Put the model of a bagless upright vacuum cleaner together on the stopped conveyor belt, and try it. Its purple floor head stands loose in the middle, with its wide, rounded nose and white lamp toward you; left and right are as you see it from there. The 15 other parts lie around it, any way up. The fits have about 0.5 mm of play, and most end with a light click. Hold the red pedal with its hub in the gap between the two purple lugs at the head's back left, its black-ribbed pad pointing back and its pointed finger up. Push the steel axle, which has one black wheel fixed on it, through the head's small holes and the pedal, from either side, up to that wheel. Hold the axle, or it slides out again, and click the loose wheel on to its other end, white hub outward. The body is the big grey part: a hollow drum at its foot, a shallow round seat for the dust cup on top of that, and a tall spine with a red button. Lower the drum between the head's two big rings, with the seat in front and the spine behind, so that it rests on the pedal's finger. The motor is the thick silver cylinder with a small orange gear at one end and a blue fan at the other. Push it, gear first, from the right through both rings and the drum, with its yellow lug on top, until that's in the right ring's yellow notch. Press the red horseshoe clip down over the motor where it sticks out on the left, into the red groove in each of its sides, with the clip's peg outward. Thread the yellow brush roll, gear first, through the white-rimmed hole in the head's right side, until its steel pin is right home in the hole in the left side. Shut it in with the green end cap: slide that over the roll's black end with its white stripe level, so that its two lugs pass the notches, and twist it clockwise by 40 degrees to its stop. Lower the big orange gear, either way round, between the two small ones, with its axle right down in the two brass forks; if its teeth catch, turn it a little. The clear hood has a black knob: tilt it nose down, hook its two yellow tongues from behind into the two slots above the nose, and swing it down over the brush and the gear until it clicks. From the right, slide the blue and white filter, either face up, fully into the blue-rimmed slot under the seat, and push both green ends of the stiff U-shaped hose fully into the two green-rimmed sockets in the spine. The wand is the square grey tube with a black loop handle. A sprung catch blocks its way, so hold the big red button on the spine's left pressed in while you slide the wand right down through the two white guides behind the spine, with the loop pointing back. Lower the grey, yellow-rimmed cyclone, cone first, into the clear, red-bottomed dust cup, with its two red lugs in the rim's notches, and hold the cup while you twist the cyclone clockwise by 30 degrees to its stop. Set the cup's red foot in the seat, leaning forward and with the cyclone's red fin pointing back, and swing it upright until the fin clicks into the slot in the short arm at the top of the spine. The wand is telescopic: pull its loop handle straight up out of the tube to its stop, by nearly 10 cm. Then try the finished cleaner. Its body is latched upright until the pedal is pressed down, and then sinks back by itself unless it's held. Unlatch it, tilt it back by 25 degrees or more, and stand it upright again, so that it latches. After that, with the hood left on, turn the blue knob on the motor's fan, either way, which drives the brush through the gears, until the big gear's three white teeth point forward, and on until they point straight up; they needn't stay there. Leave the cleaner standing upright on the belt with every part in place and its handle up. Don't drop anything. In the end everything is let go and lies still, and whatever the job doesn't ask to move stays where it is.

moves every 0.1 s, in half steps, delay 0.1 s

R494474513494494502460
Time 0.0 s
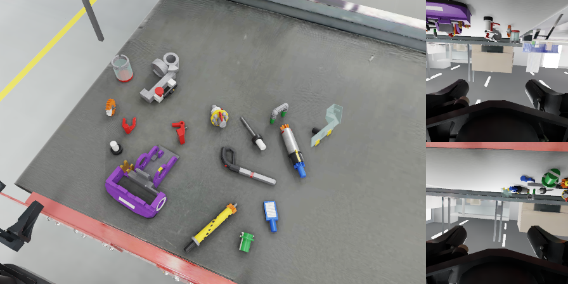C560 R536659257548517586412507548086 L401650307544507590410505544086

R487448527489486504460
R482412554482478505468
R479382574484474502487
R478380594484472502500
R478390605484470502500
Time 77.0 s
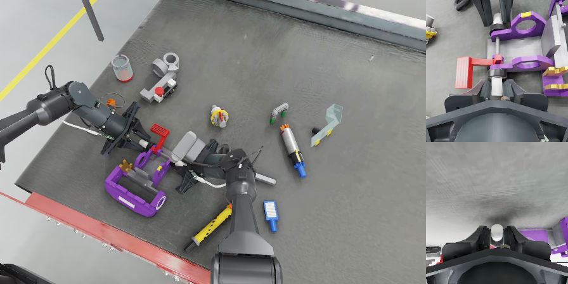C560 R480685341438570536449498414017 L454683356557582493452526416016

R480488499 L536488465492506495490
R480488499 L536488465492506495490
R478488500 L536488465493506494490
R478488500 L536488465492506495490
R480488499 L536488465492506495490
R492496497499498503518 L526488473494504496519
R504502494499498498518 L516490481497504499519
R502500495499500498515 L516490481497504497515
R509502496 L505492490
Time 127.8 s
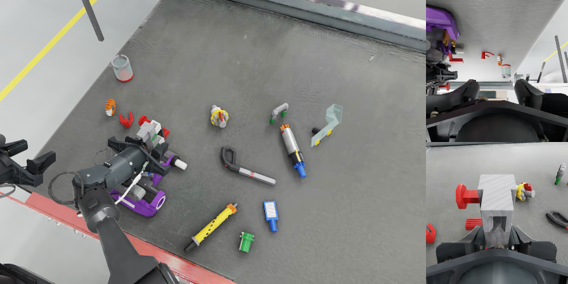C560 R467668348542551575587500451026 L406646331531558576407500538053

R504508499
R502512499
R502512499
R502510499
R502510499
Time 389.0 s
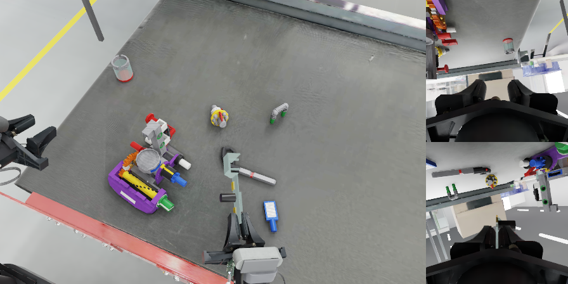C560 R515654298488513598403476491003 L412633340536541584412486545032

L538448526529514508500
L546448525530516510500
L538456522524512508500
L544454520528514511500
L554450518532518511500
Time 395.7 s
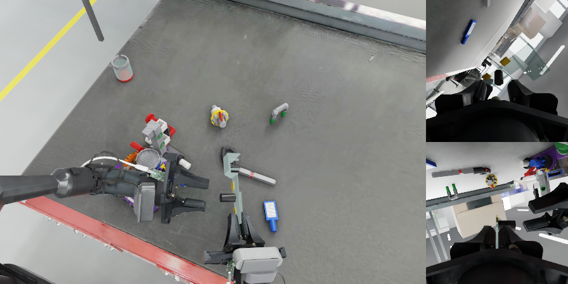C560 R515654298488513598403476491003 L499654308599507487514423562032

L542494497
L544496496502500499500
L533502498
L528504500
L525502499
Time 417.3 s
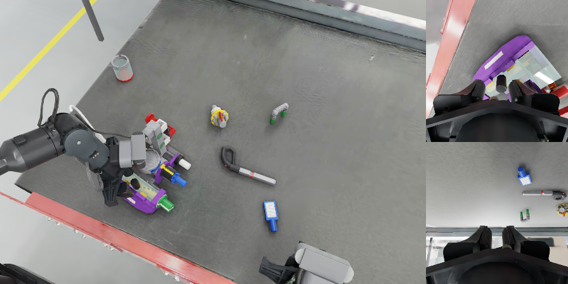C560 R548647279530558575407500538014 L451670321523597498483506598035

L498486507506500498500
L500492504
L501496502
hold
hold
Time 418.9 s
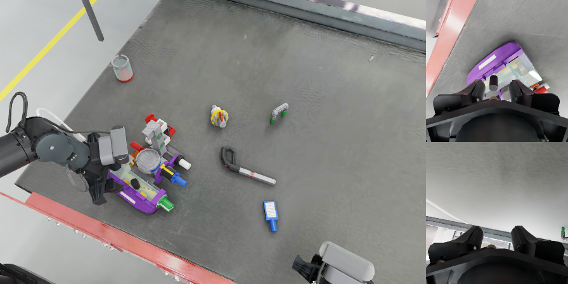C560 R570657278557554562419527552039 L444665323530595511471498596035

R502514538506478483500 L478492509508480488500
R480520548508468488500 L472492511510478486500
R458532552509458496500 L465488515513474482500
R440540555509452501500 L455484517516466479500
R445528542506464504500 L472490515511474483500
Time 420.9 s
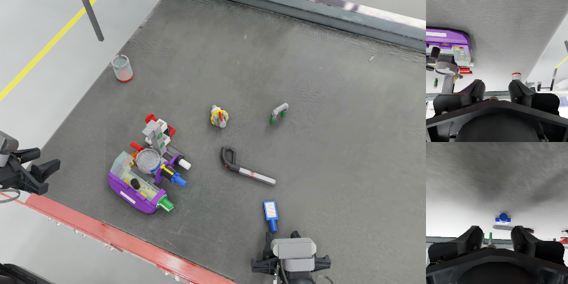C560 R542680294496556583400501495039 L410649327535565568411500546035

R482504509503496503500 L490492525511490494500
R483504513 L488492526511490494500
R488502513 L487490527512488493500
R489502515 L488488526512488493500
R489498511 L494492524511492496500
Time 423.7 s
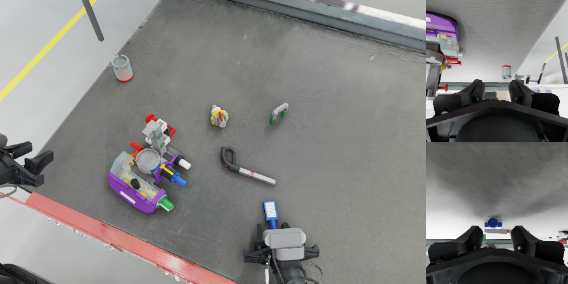C560 R538684300493554584400499493039 L406647331531558575407501538035

R509512518
R509512518
R508508514
R508504510
R507500508
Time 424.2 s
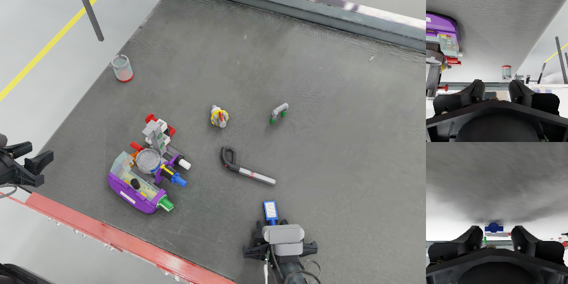C560 R538685302494555584400498494039 L406647331531558575407501538035

R507500508
R507500506
R507500506
R506502504
R503502503
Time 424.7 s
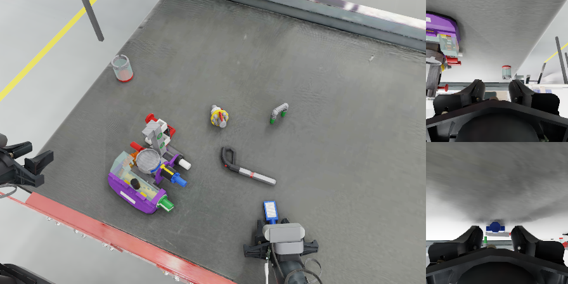C560 R539685302494555584400499493039 L406647331531558575407501538035

hold
hold
R500500500500500500461
R500500500501500502461
R500500500501500502476
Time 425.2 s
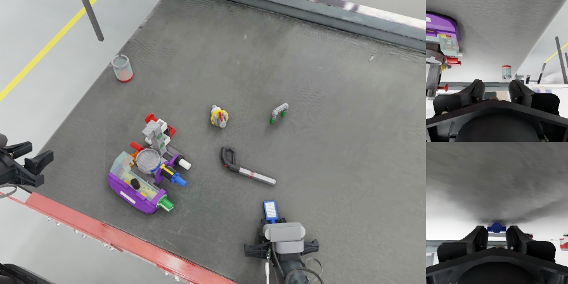C560 R539686303494555583400500493019 L406647331531558575407501538035

R500500500501500502488
R498500501501500502488
R498498501501500502488
hold
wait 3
R498484501
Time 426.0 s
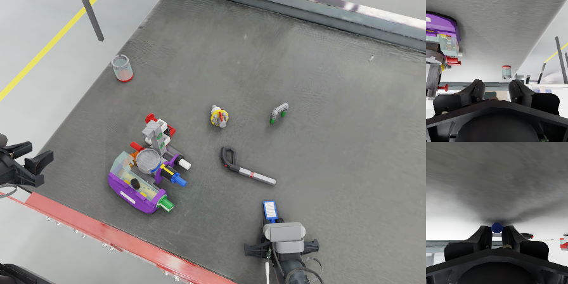C560 R539686303494555583400499493013 L406647331531558575407501538035

R498468501
R492450507503494497490
R487438516505492496490
R470436528508484493490
R455438540511476494490
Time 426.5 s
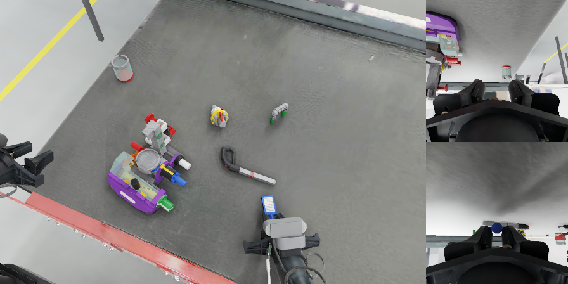C560 R536677305489552585401499488013 L406647331531558575407501538035

R444446545511472494490
R438448545511470494490
R449458534509476496490
R446464533509478496490
R441466535508476499490
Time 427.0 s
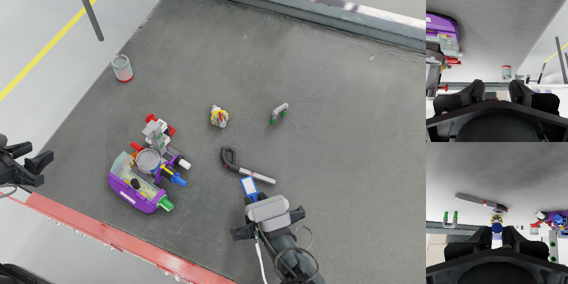C560 R524668313473547584406504467013 L406647331531558575407501538035

R446470533506478500490
R440474529504476500490
R434478529504474500490
R447484524502480499490
R450486521502482499490
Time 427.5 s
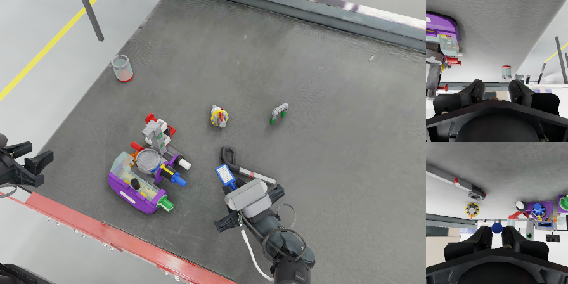C560 R511665319457545578414506449013 L406647331531558575407501538035

R451490518500484500490
R453490518501484502490
R459492516501488502490
R465494515500490500490
R469494514500492500490
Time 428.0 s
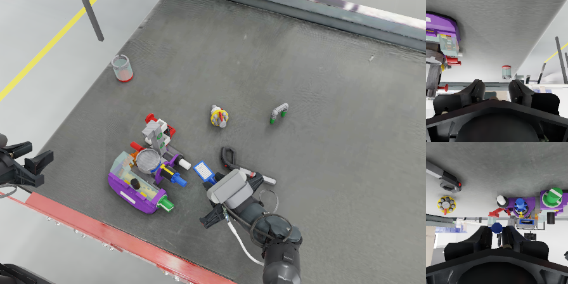C560 R499664321444546569424506435013 L406647331531558575407501538035

R469496514500492500490
R469496514498492501490
R469498514498492501490
R468498512498492501490
R468500512498492501490
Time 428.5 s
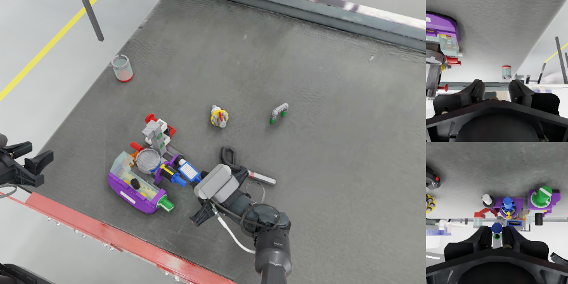C560 R491666322437548561432504427013 L406647331531558575407501538035

R470498511498492501490
R481496512
R485494512501500502490
R488494513503502501490
R490494512503502501490
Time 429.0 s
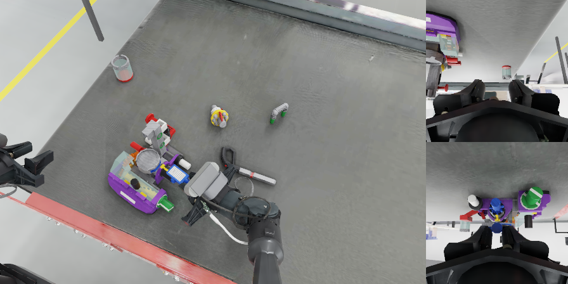C560 R485668322432549554439501421013 L406647331531558575407501538035

R492494512502502499490
R492494512502502499490
R490494512500502500490
R490494512501502502490
R494492513
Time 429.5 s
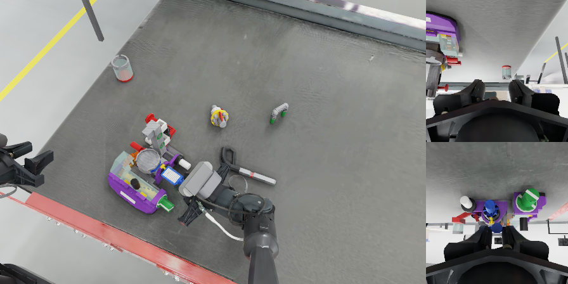C560 R483670322430550550442501418013 L406647331531558575407501538035

R501488513503506501490
R505486513504508500490
R505486513504508500490
R505486513504508500490
R505486513504508500490
R507486512504508500490
R507488512504508500490
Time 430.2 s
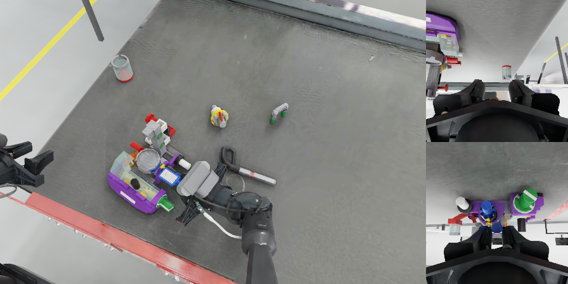C560 R481670322429550549443500418013 L406647331531558575407501538035

R505490509503506501490
R504492505
R503496501
R502498499
hold
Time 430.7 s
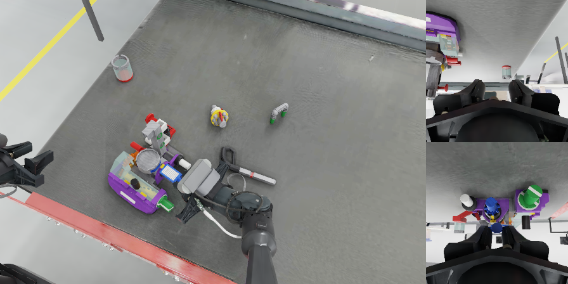C560 R482669323430549552441500419013 L406647331531558575407501538035

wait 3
R495504498
R492510497498498501490
R495510498
R492512497
R489516498
R490516497
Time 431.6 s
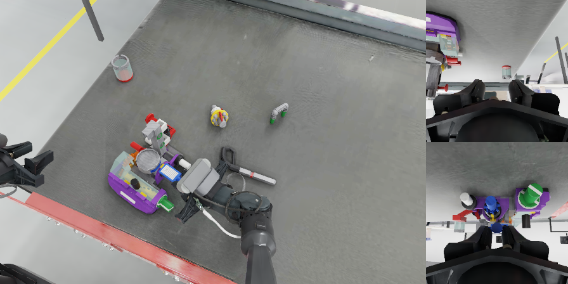C560 R481668323430549552441501419013 L406647331531558575407501538035

R493516498
R497516497
R499516496
R499516496
R499516496
R499514496
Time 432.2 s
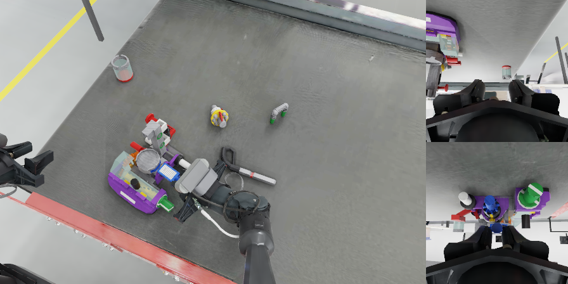C560 R481669323430549552441501419013 L406647331531558575407501538035

R499508496
R499506496
hold
hold
hold
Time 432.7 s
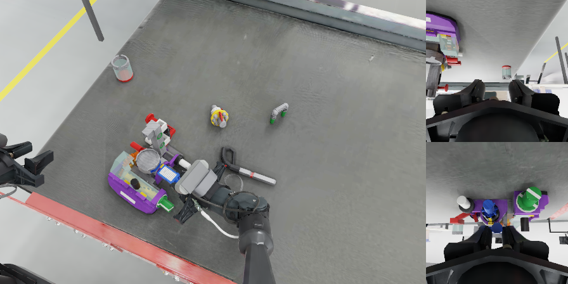C560 R480670323430549551441500419013 L406647331531558575407501538035

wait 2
R496502501498498501490
R491504504
R493502503
R494496502
R500494504
R500494504
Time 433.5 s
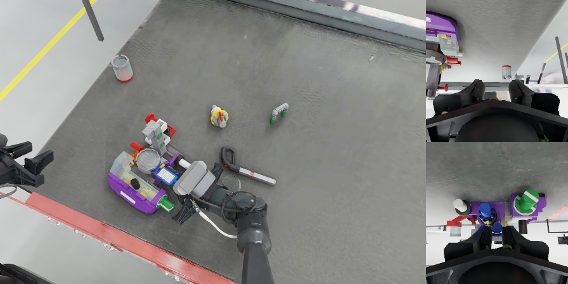C560 R479672323429550550442499418013 L406647331531558575407501538035

R500494504
R501494504
R501494504
R501494504
R501494504
R501496502
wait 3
R499498503
R497496503
R499498503
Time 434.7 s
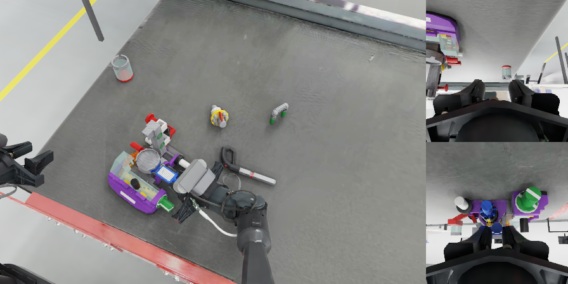C560 R479670324429549550442499419013 L406647331531558575407501538035

hold
hold
hold
hold
hold
R496502501
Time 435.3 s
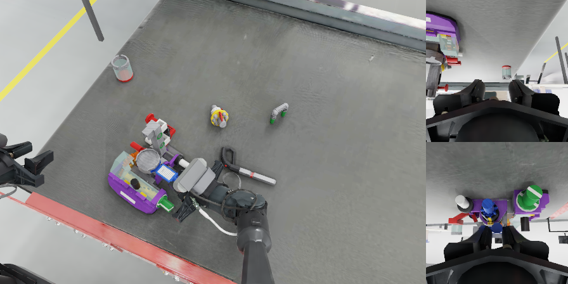C560 R479670324429549550442499419013 L406647331531558575407501538035

R494502502
R493502505
R493502505
R494502507
R494500507
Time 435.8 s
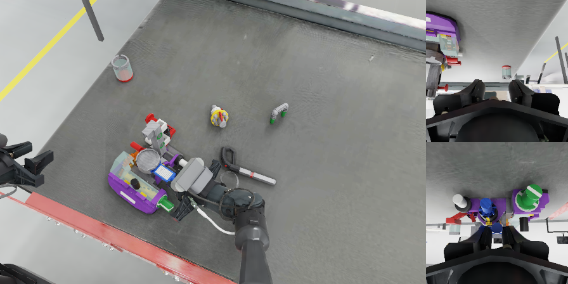C560 R478671324429550549443499418013 L406647331531558575407501538035

R493500509
R492498512
R490498512
R500500500500500500490
R500500500
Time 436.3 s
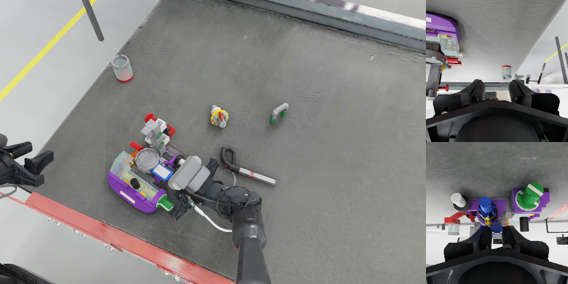C560 R477671325429550549443499418013 L406647331531558575407501538035

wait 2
R506500498
R511500496
R514502492498502501490
R511502494
R508500493
R503500492
R503500492
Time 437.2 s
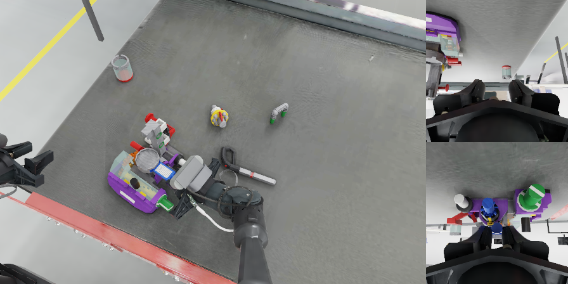C560 R478671325429550550442499418013 L406647331531558575407501538035

R503500492
R503500492
R502500493
R500498494
R499498496
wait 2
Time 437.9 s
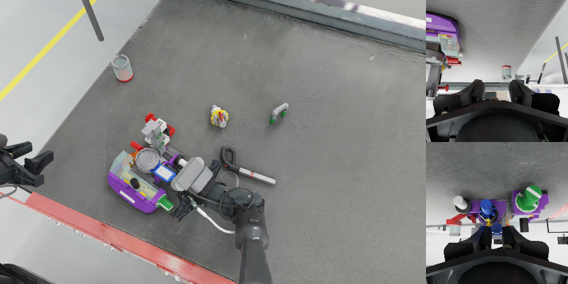C560 R478671324429550549442499418013 L406647331531558575407501538035

hold
R499500503
R498498505501502502490
R498498505
R498500505
R498500505
R498500505
R498500505
R498500505
R500500504
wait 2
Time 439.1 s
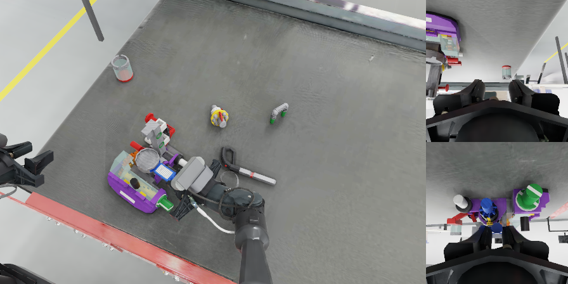C560 R478670324429549550442498419013 L406647331531558575407501538035

hold
R499504503
R497504503
R497502503
R497500503
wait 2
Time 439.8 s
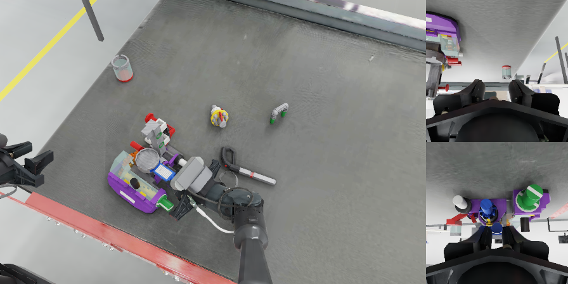C560 R478671325429550550442498419013 L406647331531558575407501538035

hold
hold
hold
R500496504
R499498503
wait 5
R498500501
R495500504
R491500505
R488498509
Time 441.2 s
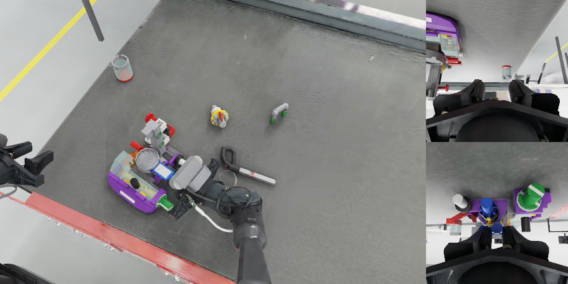C560 R477671325429550550442499419013 L406647331531558575407501538035

R490498508
R489498511
R489498511
R488498509
R488498509
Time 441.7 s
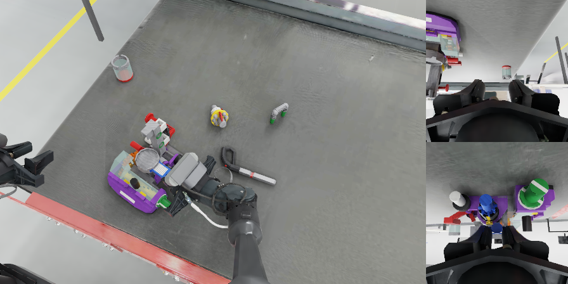C560 R475671327429550550442499419013 L406647331531558575407501538035

R489498511
R491498510
R489498511
R489496511
R491496510
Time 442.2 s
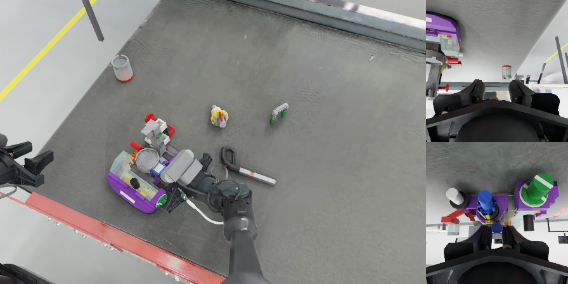C560 R472671329429550550442498418013 L406647331531558575407501538035

R491496510
R489496511
R489496511
R491496510
R491496510
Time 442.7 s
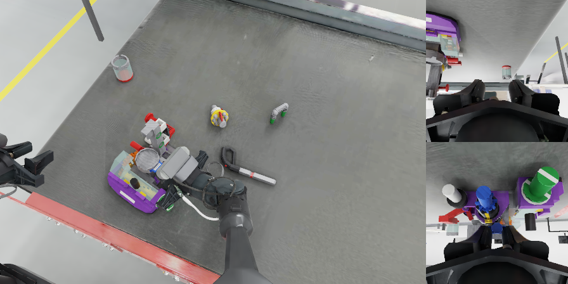C560 R470671330429550550442498419013 L406647331531558575407501538035

R493496509
R493496509
R492498507
R494500507
R500500500500500500490
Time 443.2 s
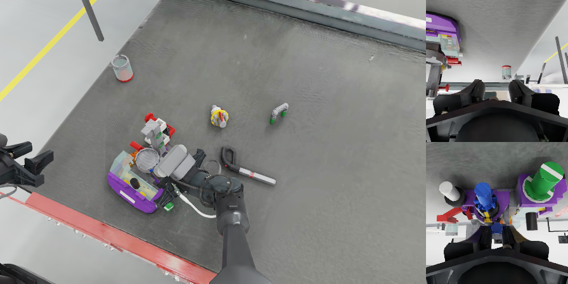C560 R469671331429550549442498418013 L406647331531558575407501538035

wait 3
R500498500500500500518
R502498499500500500518
R502498499500500500514
hold
R509492495
R517488489
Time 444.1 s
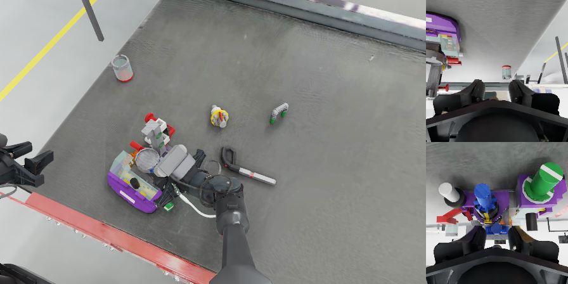C560 R469671331429550549442497419030 L406647331531558575407501538035

R513488489
R516486485
R516490481
R518490480
R513494482
